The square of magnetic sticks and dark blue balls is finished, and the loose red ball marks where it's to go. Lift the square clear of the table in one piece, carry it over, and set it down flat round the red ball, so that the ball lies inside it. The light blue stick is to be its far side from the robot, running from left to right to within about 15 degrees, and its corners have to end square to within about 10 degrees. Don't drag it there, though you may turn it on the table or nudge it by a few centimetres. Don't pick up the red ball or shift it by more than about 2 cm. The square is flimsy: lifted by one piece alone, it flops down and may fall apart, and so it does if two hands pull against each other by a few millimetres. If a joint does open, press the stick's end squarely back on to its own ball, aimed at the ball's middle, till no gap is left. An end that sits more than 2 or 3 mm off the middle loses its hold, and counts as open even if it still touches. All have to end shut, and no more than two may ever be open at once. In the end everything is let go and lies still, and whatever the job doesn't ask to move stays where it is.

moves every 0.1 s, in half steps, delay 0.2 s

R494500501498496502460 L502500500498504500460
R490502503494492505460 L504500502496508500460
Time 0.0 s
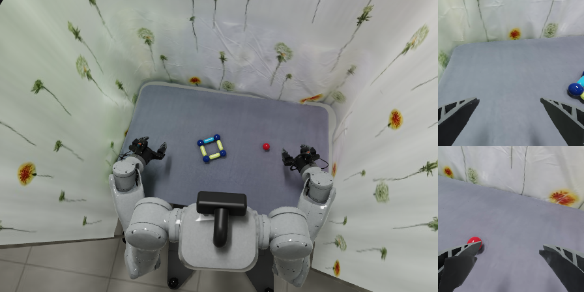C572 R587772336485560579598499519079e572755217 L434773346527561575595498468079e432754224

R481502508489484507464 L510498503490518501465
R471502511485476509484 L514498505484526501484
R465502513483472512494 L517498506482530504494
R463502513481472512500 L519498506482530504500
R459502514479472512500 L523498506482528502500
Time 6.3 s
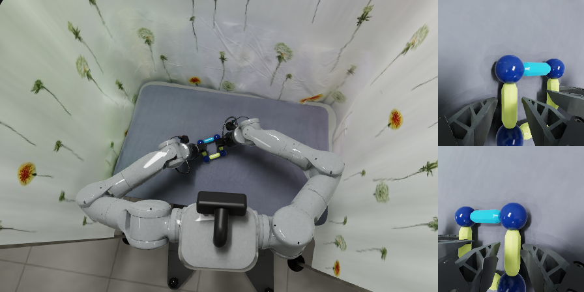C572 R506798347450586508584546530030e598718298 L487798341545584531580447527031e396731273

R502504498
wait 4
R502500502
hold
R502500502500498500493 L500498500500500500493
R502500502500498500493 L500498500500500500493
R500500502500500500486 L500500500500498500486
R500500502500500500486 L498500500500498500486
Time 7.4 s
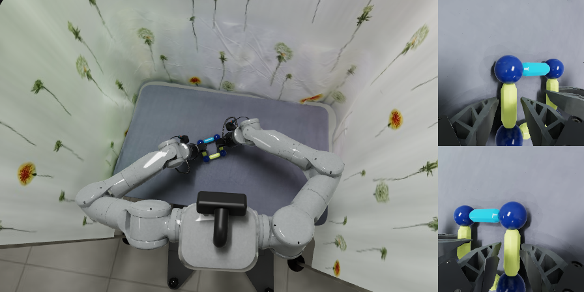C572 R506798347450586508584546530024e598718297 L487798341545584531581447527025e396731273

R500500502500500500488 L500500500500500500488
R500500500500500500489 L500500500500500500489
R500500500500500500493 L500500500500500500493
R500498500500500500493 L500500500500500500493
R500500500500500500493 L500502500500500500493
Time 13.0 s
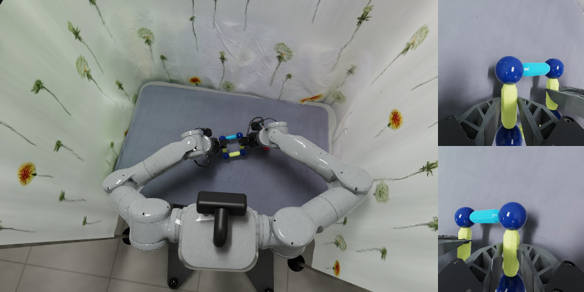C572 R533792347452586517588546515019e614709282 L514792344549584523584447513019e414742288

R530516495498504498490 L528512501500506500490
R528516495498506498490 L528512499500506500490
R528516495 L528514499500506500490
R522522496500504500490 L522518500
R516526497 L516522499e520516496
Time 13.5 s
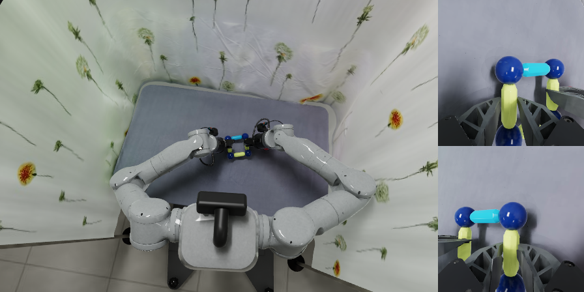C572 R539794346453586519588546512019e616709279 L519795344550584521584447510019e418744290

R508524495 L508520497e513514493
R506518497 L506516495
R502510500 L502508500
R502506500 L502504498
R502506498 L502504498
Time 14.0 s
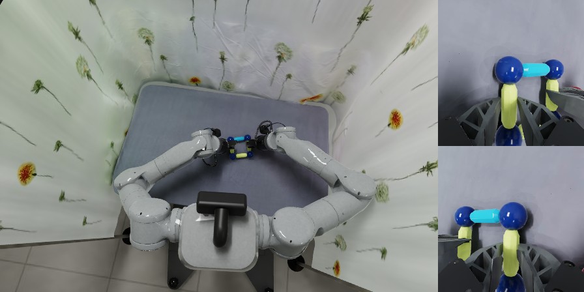C572 R541798346453586520588546511019e616710278 L521798345550584521584447509019e421746290

R502506498 L502504498
R502496498 L502496498
R500488498 L502488498
R502478500 L504478498
R504470504 L506472501500502498490
R508468503500502500490 L510472503
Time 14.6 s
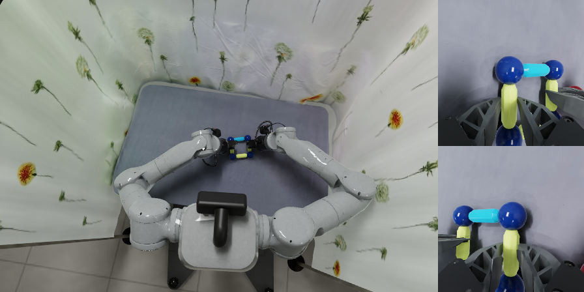C572 R541796345453586519588546511019e617709277 L521796344550584520585447509019e421746291

R510470503 L512472503500504500490
R512472503502502500490 L516474503
R514472503 L516474503
R512476503500502500490 L514478501
R510480503 L512480501502502500490
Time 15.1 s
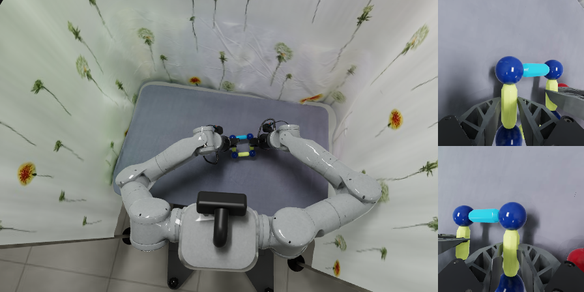C572 R544790345453586519589546509019e618707275 L524790344550584519585448508019e423745293

R504486504 L506488501
R502492502 L504494502
R500496502
R498496502
R498496502
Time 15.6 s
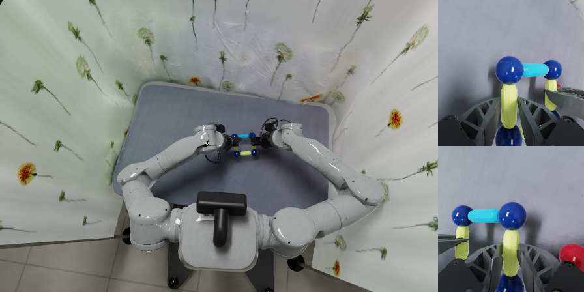C572 R545788346454586520589546509019e619705274 L525788345551584519585447507019e424745295

R500496502
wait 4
R502500500502502500490 L504500500
R506500499 L508502499500502500490
R518502498500504500490 L518502500500504500490
R526502498 L524502502
R530502497500506500490 L528500501500504500490
R530504497500506500490 L528500501500506500490
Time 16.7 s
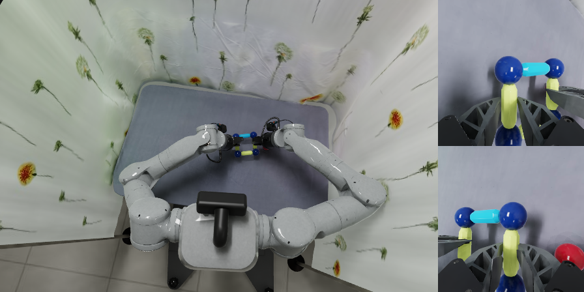C572 R549788346454586521589546507019e620705272 L529788345551584518585447505018e427745296

R530504497498506500490 L526502502
R532504497 L526502504500504500490
R532504497500506500490 L528502501500506500490
R532504499500506500490 L528500503
R532504497500506498490 L528502501500504500490
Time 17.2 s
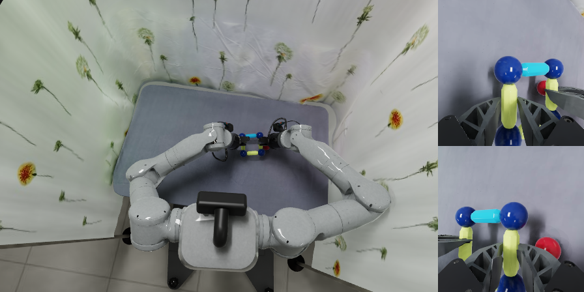C572 R556788346454586523589546503019e622703268 L536788345552584516585447501018e433745299

R532504497 L528502501500504500490
R532506497500506500490 L528504501500506500490
R532508497500506500490 L528506503
R532512499500506500490 L526508504500504502490
R532514497500506500490 L526510502500504502490
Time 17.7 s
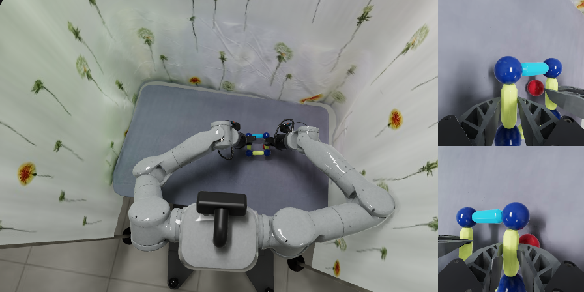C572 R562788345455586525589546500019e623702264 L543788346553584513585447498018e439745302

R532518495498506498490 L524512504502504500490
R530518495498506498490 L524514502500504500490
R528520497 L522516502500504500490
R530522495500504498490 L524516502500504500490
R528524495498506498490 L520522502
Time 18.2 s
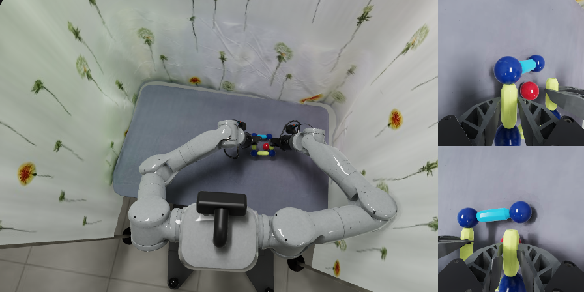C572 R569791345456586527589546497019e623702263 L550791346554584512584447495018e445745303

R522524496 L516522501500504502490
R516520497 L508516499
R508520495 L504514502
R504520498 L502514502
R504520496 L500516500
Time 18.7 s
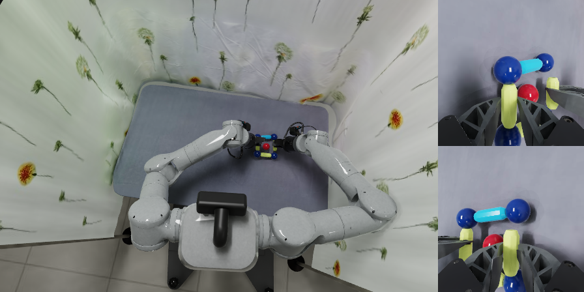C572 R572794345457586527589546495019e623702262 L553794347553584510585447493018e448745304

R504518496 L500514498
R504514496 L500512498
R504514498 L500512498
R504516498 L500514498
R504516498 L500512496
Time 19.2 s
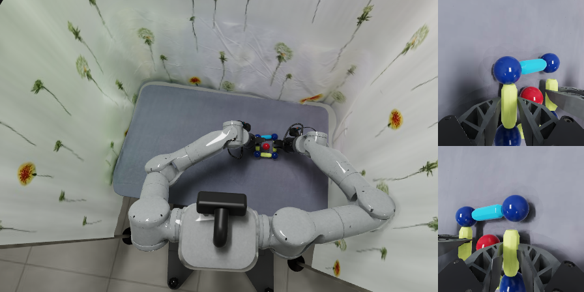C572 R572797345457586527589546495019e623703263 L553797347553584511585447493018e449745303

R502512496 L500506498
R502508496 L500504498
R502506496 L500504498
R502506496 L498504498
R502506496 L498504498
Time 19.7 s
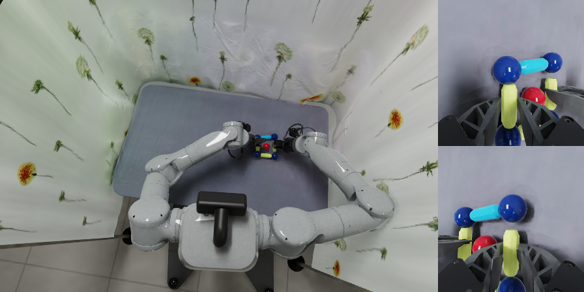C572 R573798345457586527589546495019e623704263 L553798347553584510585447493018e449746303

R502504498 L498504498
hold
hold
hold
hold
hold
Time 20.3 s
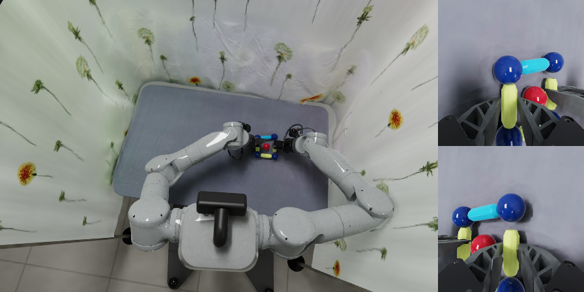C572 R573799345457586527589546494019e623704263 L553798347553584510585447493018e449746303

R500500500
R500498498
R500498496 L498500502500498500490
R500498496
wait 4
L500498500500498500514
L500498500500498500511
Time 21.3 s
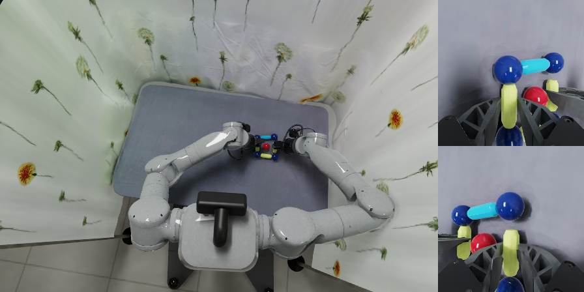C572 R573798344458586527589545494019e623703263 L553798347553584511585447494018e449746303

L500498500500500498508
hold
hold
hold
L496490498
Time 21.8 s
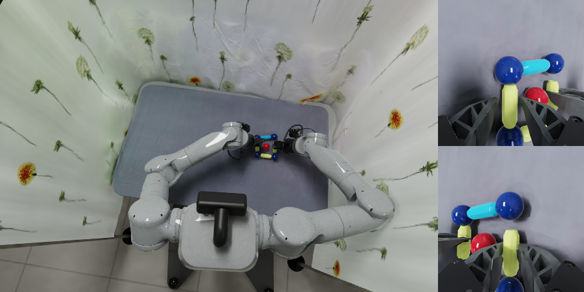C572 R573798344458586527589545494019e623703263 L553798347553584511585447494029e448746303

L490480497
L478466496500498500500
L474456496500496500500
L488456503492484501500
L503462508484472501500
L521472514480470502517
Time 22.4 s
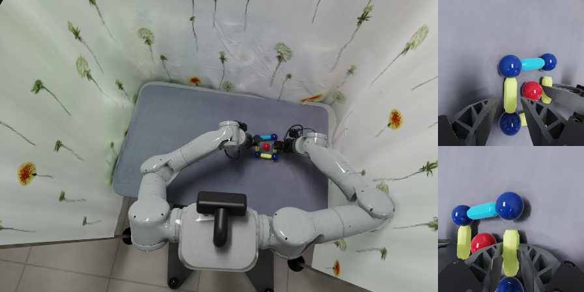C572 R573798344458586527589545494019e623703263 L548790346551585512585448504029e448745303

L530482519480470502517
L534486521480468502510
L532486519480468502500
L532488519480468502500
L532490521480468502500e544472522
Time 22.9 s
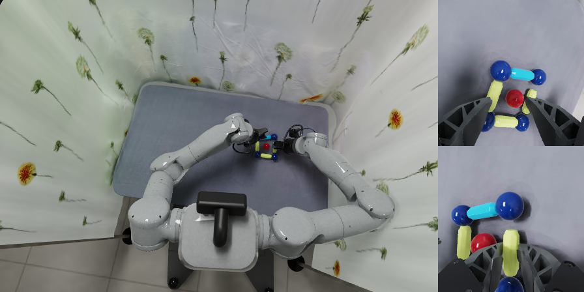C572 R573798344458586527589545494019e623703263 L555786350546588510581454537045e458743306

L534494521480468502500e542468522
L532498523482470504500
L521500512488482503500
L515498511490484501500
L517500514488480501500
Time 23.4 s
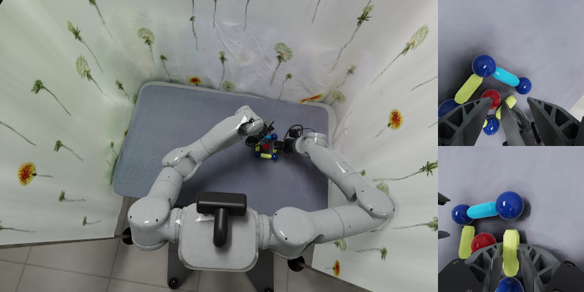C572 R573798344457586527589545494019e623703263 L563785354542590507569462561045e468737309

L521498512488482501500e526470516
L513498507492490501500e510474517
L505500512496492502500
L509502507494490503500
L513498507494490501500
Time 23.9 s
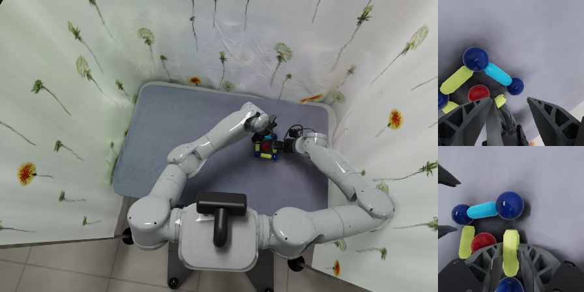C572 R573798344457586527589545494019e623703263 L566785356541591505562468571045e473733311

L511498507496490500500
L509498507496490500500e507480511
L509498507494492501500e507476513
L503500512496492502500
L503502506
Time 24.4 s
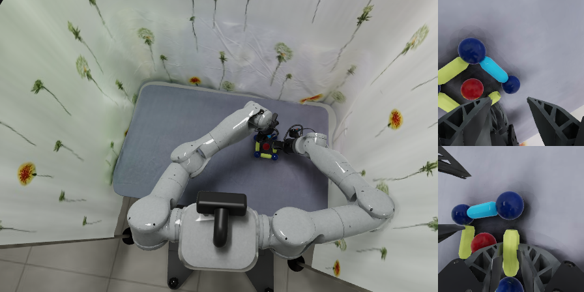C572 R573798344457586527589545494019e623703263 L568785358540591503555473579045e476731311

hold
hold
hold
L504512502
L506528501
L508538499
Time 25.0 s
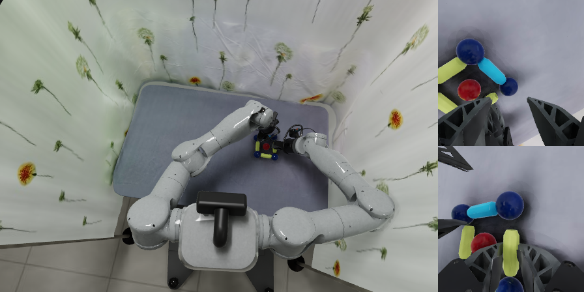C572 R573798344457586527589545494019e623703263 L569786359540591504554473580045e478729312

L508538497
L508532497
L504520498
L502516500
L504516500
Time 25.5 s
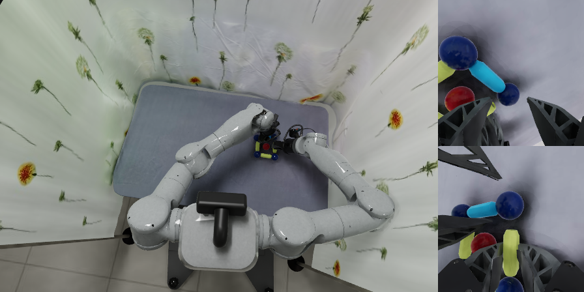C572 R573798344457586527589545494019e623703263 L571793358540591503554473580045e481729310

L504516500
L504514500e504490504
L504514500e504490504
L498512504
L500512500
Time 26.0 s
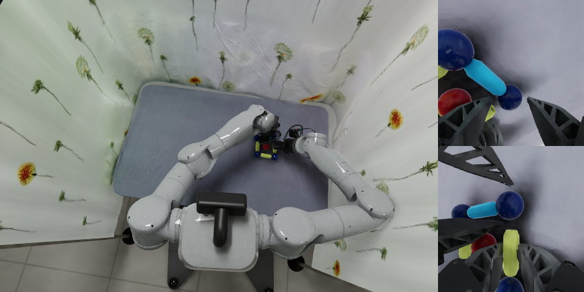C572 R573798344457586527589545494019e623703263 L573796358540591503554473580045e483729310

L504510500
L502506500
hold
hold
hold
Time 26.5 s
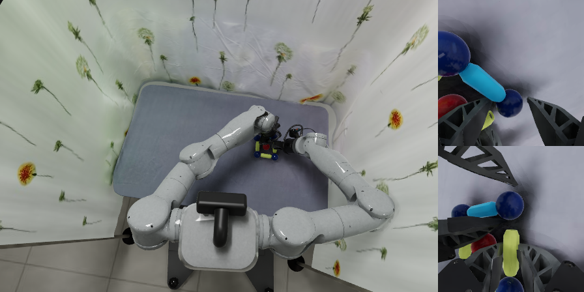C572 R573798344457586527589545494019e623703263 L573797359540592503554473580045e484728310

L500502500
hold
L502502500500502500493
L502500500502502500493
L500500500500500500486
L498500500500500500486
L498502500500500502486
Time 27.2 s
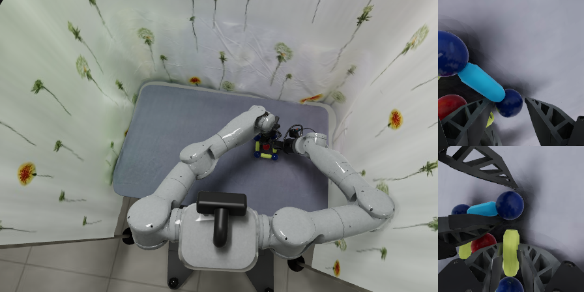C572 R573798344457586527589545494019e623703263 L573797359540591504555473579035e484728310

L498502500500500500486
L500502500500500500493
L500502500500500500493
L500502500500498500493
hold
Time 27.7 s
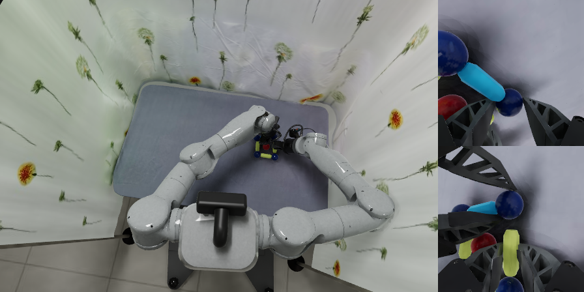C572 R573798344457586527589545494019e623703263 L573797359540592504555473579033e484728310

hold
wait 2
L498500496500504500490
R498500500 L499500492500508500490
R498500500500498500490 L499500490500512502490
R498500500500496500490 L499500488500514502490
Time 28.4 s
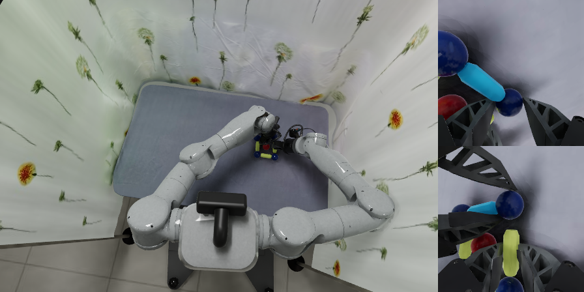C572 R573798344457586527589546495019e623703263 L573797358541591503557472577033e484728310

L499500490500512502490
L499500492498510500490
L499500494
L500500496
hold
